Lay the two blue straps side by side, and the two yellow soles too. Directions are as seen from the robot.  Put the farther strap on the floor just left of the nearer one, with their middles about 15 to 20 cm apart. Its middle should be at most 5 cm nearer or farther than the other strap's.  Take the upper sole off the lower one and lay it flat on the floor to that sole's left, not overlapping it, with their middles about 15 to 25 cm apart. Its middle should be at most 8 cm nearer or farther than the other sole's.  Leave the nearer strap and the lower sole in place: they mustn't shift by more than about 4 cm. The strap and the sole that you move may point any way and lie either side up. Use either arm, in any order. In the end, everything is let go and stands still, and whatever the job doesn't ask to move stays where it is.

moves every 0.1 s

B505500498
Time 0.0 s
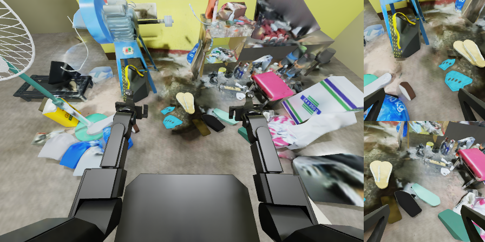C559 R577629348511553584598482498099e580606230 L438630350491554583599516500099e432606233

R498502499 B510500493
R498502499 B515500489
R499501500 B519500489
R499501500 B520499487
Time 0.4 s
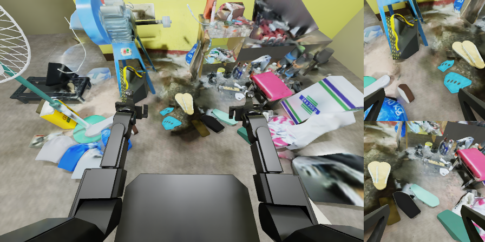C560 R575630350511553584598482498099e578607232 L436631351491554583599516500099e431607234

B521499487
B521499487
B520499487
B520499487
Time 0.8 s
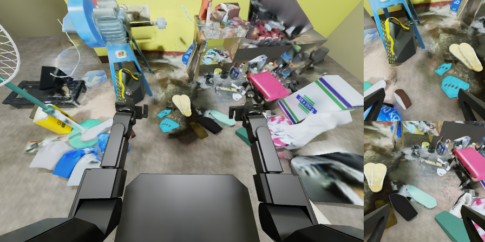C560 R577630349511553584598482498099e580608230 L438632350491554583599516500099e432608234

B520499487
B520499487
B521499487
B521499487
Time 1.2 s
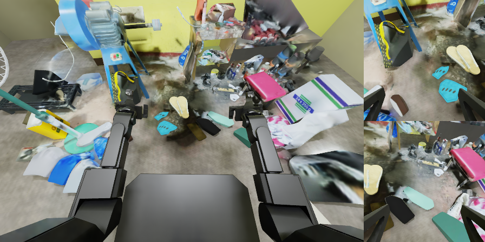C560 R579631347512553584598482497099e581609229 L440633350492554584599516499099e434609233

B521499487
B521499487
B521499487
B520498487
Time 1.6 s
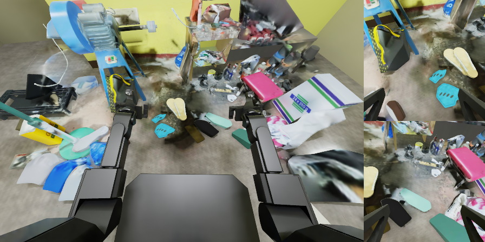C560 R581629349512553584598482497099e582606231 L442630352492554584599516499099e435606236

B520498487
B520498487
B520499487
B521499487
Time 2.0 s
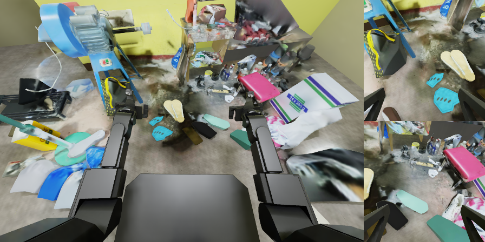C560 R579629348512553584598482497099e581607230 L440631351492554584599516499099e434607234

B521499487
B521499487
B521499487
B520499487
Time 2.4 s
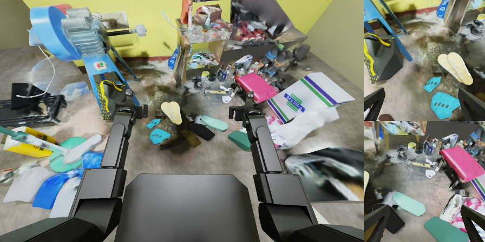C559 R576628349511553584598482499099e580605231 L437629350491554583599516501099e432605233

B520499487
B520499487
B520499487
B521499487
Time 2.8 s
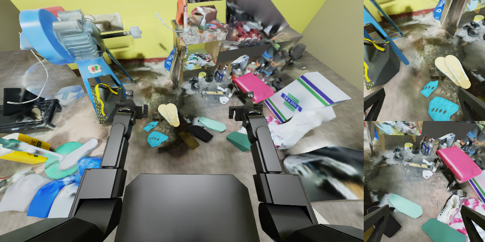C560 R577630348512553584598482497099e579607230 L438631351492554584599516499099e432607234

B521499487
B521499487
B521499487
B521499487
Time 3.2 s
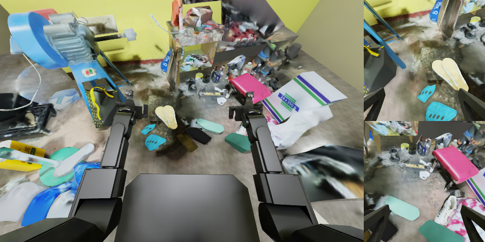C559 R578629350512553584598482498099e580606232 L439630352491554583599516500099e433606236

B521499487
B520499487
B520499487
B520499487
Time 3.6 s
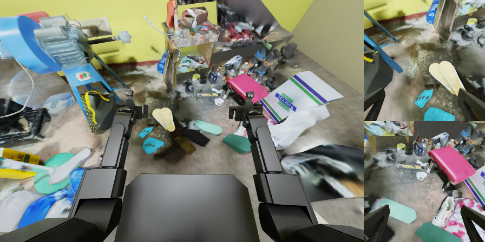C559 R576629350511553584598482498099e579606231 L437630352491554583599516500099e432606235

B520499487
B521499487
B521499487
B521499487
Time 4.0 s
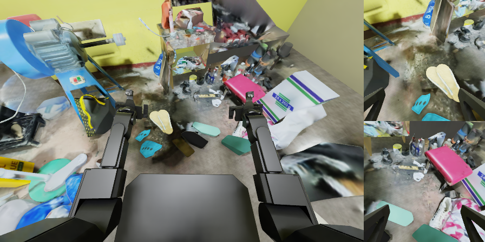C560 R579627345512553584598482497099e581605227 L441629348492554584599516499099e434605231

B521499487
B521499487
B521499487
B521499487
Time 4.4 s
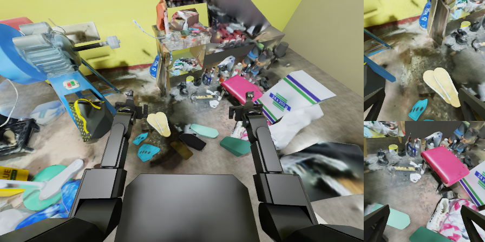C560 R580631347512553584598482498099e582608229 L441632350492554584599516500099e435608233

B520499487
B520499487
B520499487
B520499487
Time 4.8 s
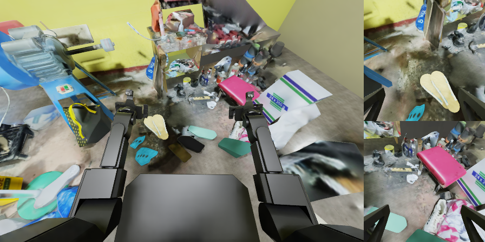C559 R577629348512553584598482497099e579606230 L438630351492554584599516499099e431606235

B521499487
B521499487
B521499487
B521499487
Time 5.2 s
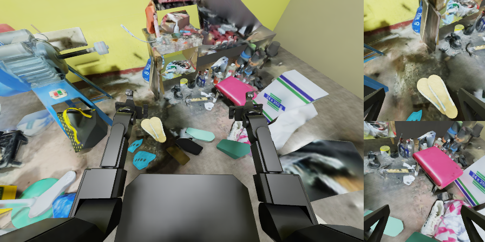C559 R580629351512553584598482497099e582606233 L441630354492554584599516499099e434606237

B521499487
B521499487
B521499487
B520499487
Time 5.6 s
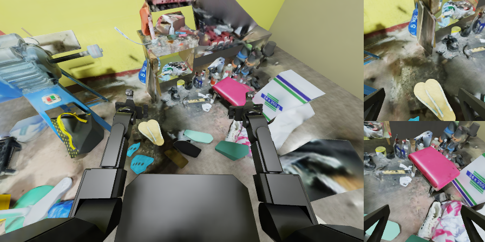C560 R579629347513553584598482496099e579606229 L440630352493554584599516498099e432606235

B520499487
B520499487
B520499487
B521499487
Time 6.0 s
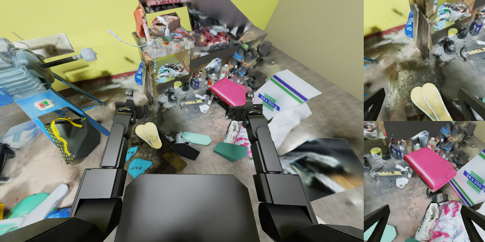C560 R577628348512553584598482497099e578606229 L438630351492554584599516499099e431606234

B521499487
B516499490
B511500494
B506500497
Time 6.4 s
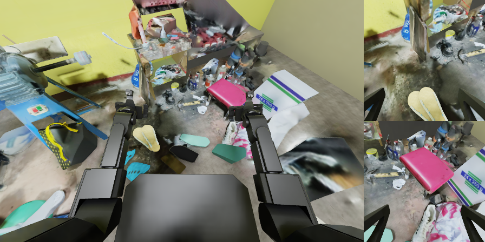C559 R577629348511553584598482498099e580607230 L438631350491554583599516500099e432607233

hold
hold
hold
hold
L496507496497500500480
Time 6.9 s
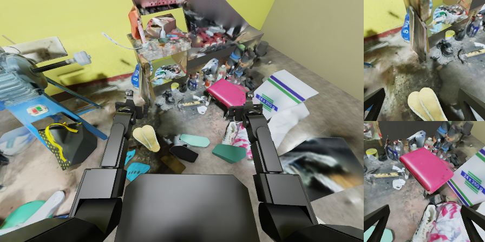C559 R577629348511553584598482498099e580607230 L438631349491555583599516500095e432606233

L492512491494500499480
L485520485491501499490
L476527479488501499500
L476527479489499500500
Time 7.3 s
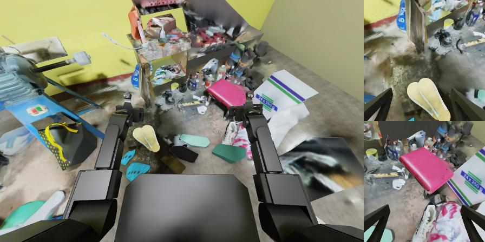C559 R577629348511553584598482498099e580607230 L434637345494564577599514497079e429606231

L478527480489499500500
L481528479488501499500
L475529478488501500500
L472531475487500500500
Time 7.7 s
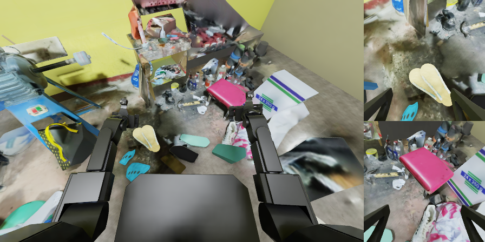C559 R577629348511553584598482498099e580607230 L428644339496573568599512493079e424604229

L475532475486500499500
L477531476486500499500
L475530476487500499500
L475530476487500499500
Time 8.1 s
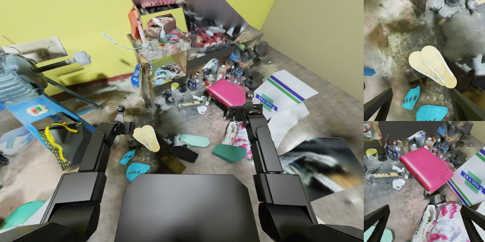C559 R577629348511553584598482498099e580607230 L421656330499585553599508489079e419602228

L475530476487499500500
L476530476487499499500
L477529477486500499500
L474527478487500500500
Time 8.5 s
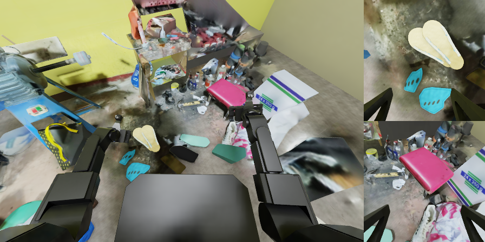C559 R577629348511553584598482498099e580607230 L413668320500593536599505487079e414600229

L477521485489500499500
L482517489491500499500
L486514491493500499500
L489512491494500500500
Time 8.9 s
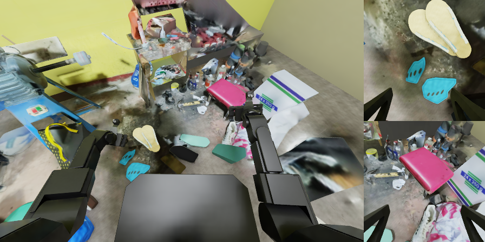C559 R577629348511553584598482498099e580607230 L408674316502596527599502486079e411598232

L489509493495500500500
L492505497
L492503498498499500500
L493503498498500500500
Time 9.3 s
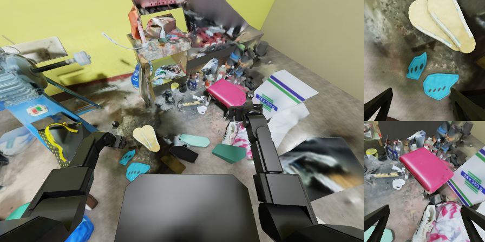C559 R577629348511553584598482498099e580607230 L406677313502598522599501486079e410597233

L493504498497500500500
L491504498497500500500
L492504498497500500500
L492503498
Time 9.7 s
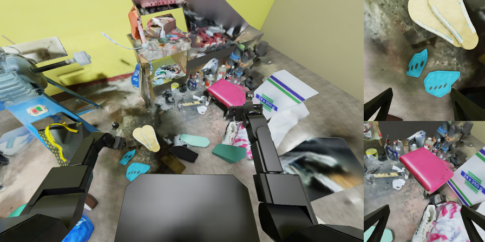C559 R577629348511553584598482498099e580607230 L404679312503598518599500485079e409597234

L495501499
L496500501
L496499502
L496499502
L496498502
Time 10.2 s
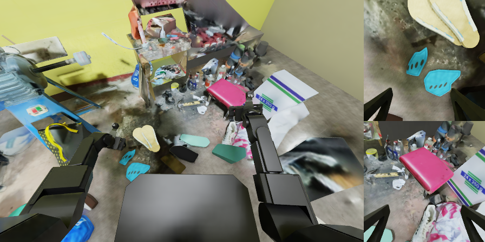C559 R577629348511553584598482498099e580607230 L404680311503599517599500486079e409597235

L496498502
L497498502
L498499501
hold
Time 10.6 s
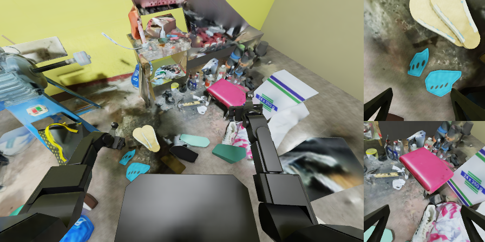C559 R577629348511553584598482498099e580607230 L403679312502598517599500486079e409596235

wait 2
R500507500e500507500 L500507500e500507500
R500514500e500514500 L500515500e500514500
R500521500e500521500 L500521500e500521500
R500526500e500526500 L500526500e500526500
R500530500e500530500 L500530500e500531500
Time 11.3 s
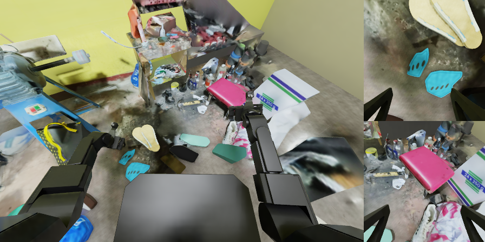C560 R576631346511553584598482498099e579608228 L402681310502598517599500485079e408598233

R500534500e500534500 L500534500e500534500
R500539500e500538500 L501537500e500538500
R500543499e500542500 L502539500e500542498
R500543499e500546500 L504540499e499546496
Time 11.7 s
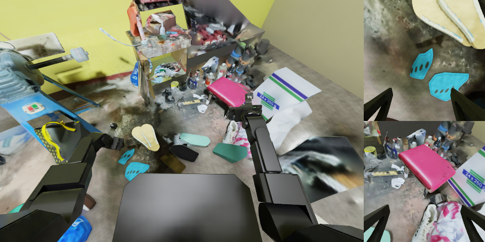C559 R579629352512552585598482497099e580604234 L402679318501598518599502484079e410594243

R499543498e500550500 L509541499e498550493
R498543498e501554500 L509541499e496553491
R498543498e502558500 L508541499e493556489
R498543499e503561500 L508540500e491559486
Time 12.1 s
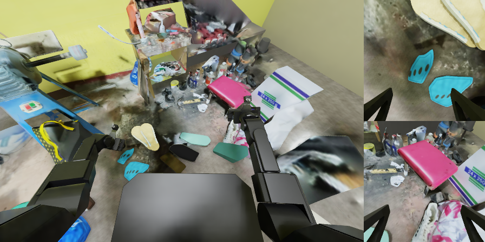C560 R580633351511552585598482498099e582604232 L403683315501598518599502485079e414594242

R498543499e504565500 L508541499e489562483
R498536499e505562500 L509534499e487559481
R498528499e505559500 L509527499e485555478
R498529500e506563500 L508529500e484559476
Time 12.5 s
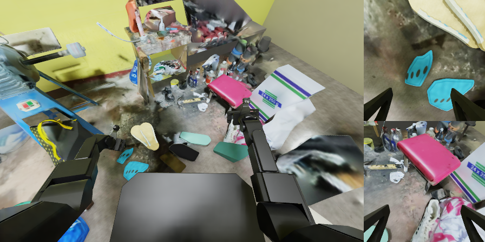C559 R573642349512553584598482498099e574610231 L397691314502599517599500486079e408601243

R498525501e506560500 L505527501e484556477
R498530500e506564500 L504532498e484560477
R498527501e506561500 L505529498e484557476
R498531500e506565500 L506533497e484561476
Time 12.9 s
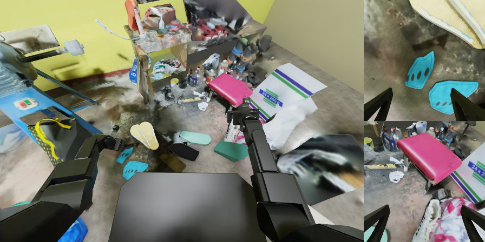C560 R579640351512553584598482498099e580608233 L402689316502598518599501486079e414599244

R497528500e506562500 L507530498e484558476
R497525500e506559500 L507527497e484555476
R497529500e506563500 L507530499e484559476
R497526501e506560500 L505527500e484556477
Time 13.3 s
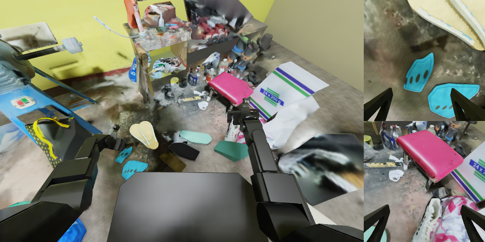C559 R580637351511553584598482498099e581606233 L403686316502598518599501486079e415596244

R497530500e506564500 L505532498e484560476
R497526501e506561500 L506529498e484557476
R497531500e506565500 L506533497e484561476
R497527501e506562500 L506530498e484558476
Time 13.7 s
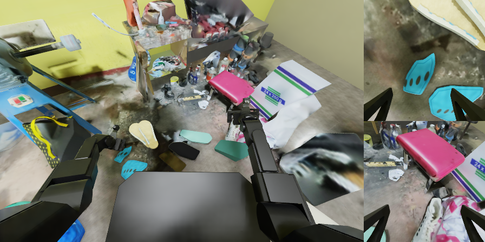C559 R579638349511553584598482498099e580606231 L402687313502598518599501486079e414597241

R497525500e506559500 L506527497e484555476
R497529500e506563500 L507530499e484559476
R497525501e506560500 L505527500e484556477
R497524500e506558500 L505526498e484554476
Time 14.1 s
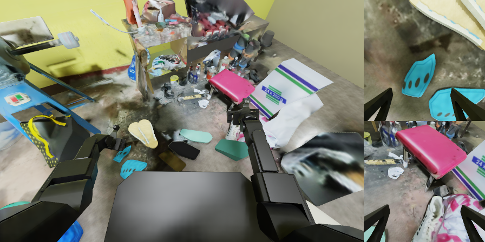C560 R579638350511553584598482498099e580606233 L403686315502598517599500486079e414597243

R497521501e506556500 L506524498e484552476
R497519501e506554500 L505523498e484550477
R497518501e506552500 L504525495e485549477
R497518501e506550500 L501524495e485546479
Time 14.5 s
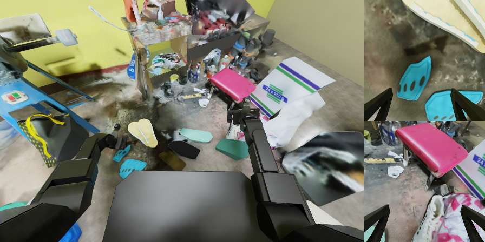C560 R577637347513554583598482496099e576607229 L402685317504598517599499484079e410597243

R498518502e506548500 L499523496e485544480
R498518502e506546500 L498522497e486542482
R498518501e506544500 L499523496e487541483
R498517501e505542500 L500523495e489539484
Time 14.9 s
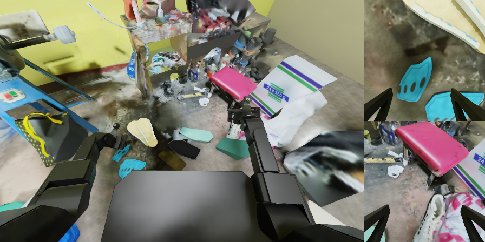C560 R580635351511554583598482498099e582607233 L406683315503598518599499487079e415597241

R498517501e505540500 L500523495e490538485
R498518501e505538500 L500523496e491536487
R498518501e505536500 L500523497e491534488
R499518501e505534501 L500523496e492533489
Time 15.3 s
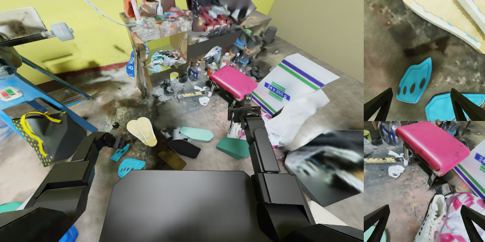C559 R579633348513554583598483496099e579607230 L405681317504598518599499484079e411597241

R500517501e505532500 L500523495e494531489
R501517501e505530500 L500523495e495530490
R501517501e504528500 L500523496e496528492
R502518501e504526500 L500523496e497526493
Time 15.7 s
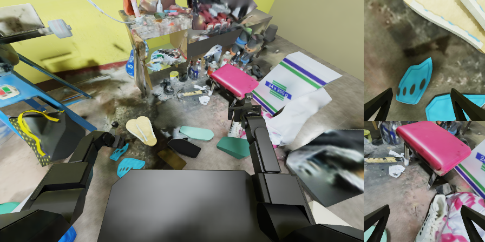C560 R578632348512554583598483497099e580608230 L405680316503598518599499485079e410597239

R502516501e504523500 L500522495e498524494
R502515501e504520500 L501521495e499522495
R502514501e504517500 L501519495e500519496
R502511501e504514500 L501516495e500516496
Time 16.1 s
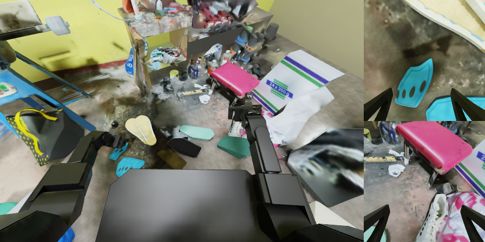C559 R574631351512554584599483497099e576607233 L400679318503598518599500485079e406596240

R502509500e504511500 L500513495e500513496
R502506500e503508500 L500510495
R502503501 L500507495
R502500500 L500505495
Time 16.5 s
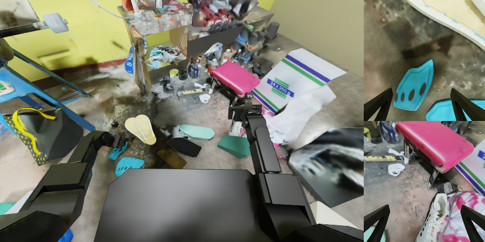C559 R576629349511553584599483497099e578605231 L403677315503598518599500485079e408595238

R502500500 L500503495
L500503496
L500503496
L500503496
L501503495
L501502496
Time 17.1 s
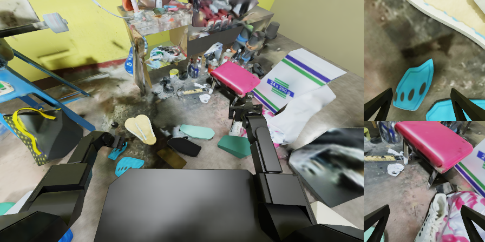C559 R576629349512553584598482497099e579605231 L403678314503598517599500485079e408595238

L501502497
hold
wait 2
L498501498500503500500
L495502495500506500500
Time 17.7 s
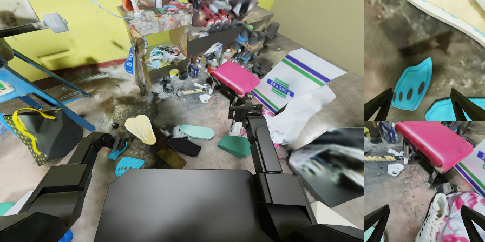C559 R576629349512553584598482498099e579605231 L403678314504598518598499483079e407594237

L488504489500510501500
L482506483499512502500
L480509478497512502500
L483510478497512501500
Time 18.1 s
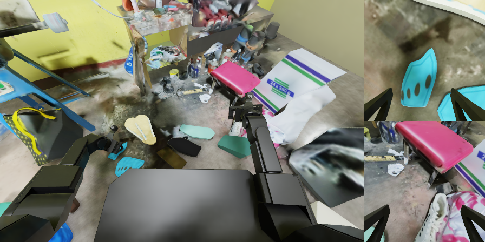C559 R576629349511553584598482498099e579605231 L399679310507598518594500465079e402591237

L484509481498512501500
L483509482498512501500
L486512487498507501500
L489516491498503501500
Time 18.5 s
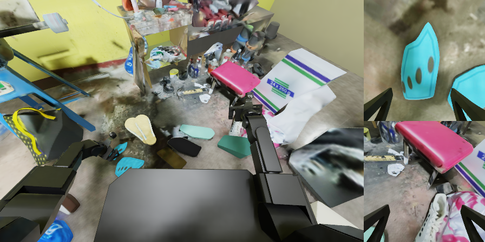C559 R576629349511553584598482498099e579605231 L395684303509598516588500452079e398587238

L495509501
L498507504
L500508504
L500507502
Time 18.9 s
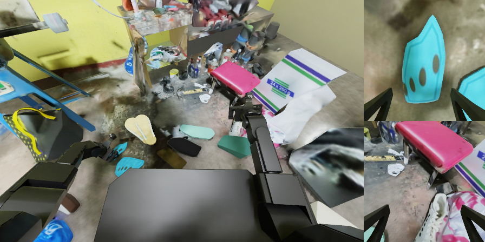C559 R576629349511553584598482498099e579605231 L393687303508598515587500451079e398587242

L501507502
L503508503
L504508504
L506509503
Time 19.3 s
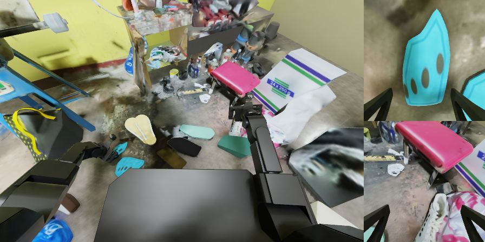C559 R576629349511553584598482498099e579605231 L392689303508598515587500451079e399586245

L505509503
L505509503
L505506503
L505503503
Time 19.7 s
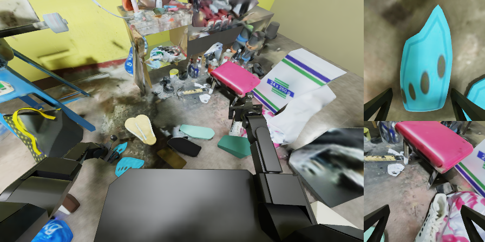C559 R576629349511553584598482498099e579605231 L392691302508599515587500452079e400587247

L505501504
L505501504
L505501504
L504501504
L502501503
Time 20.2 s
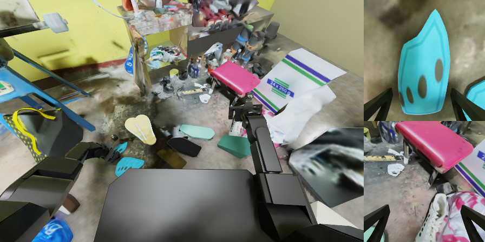C559 R576629349511553584598482498099e579605231 L393692303509598515587500452079e400587248

hold
hold
hold
hold
L501500500500500500461
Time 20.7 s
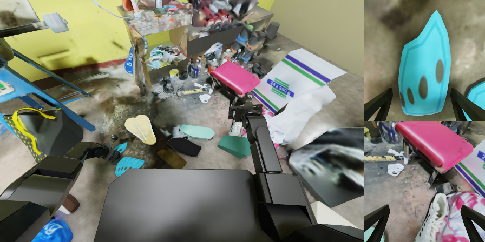C559 R576629349511553584598482498099e579605231 L393692303509598515588500452072e400587248

L501500500500500500461
L501500500500500500475
L501501499500499500482
L500501499500499500482
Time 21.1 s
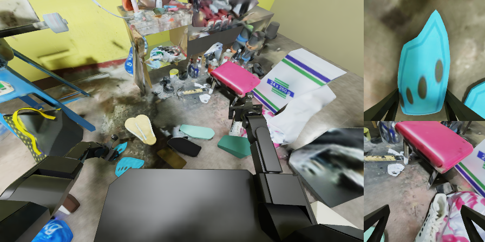C559 R576629349511553584598482498099e579605231 L393692303508599515588500452059e400587248

L501500500500500500482
hold
hold
hold
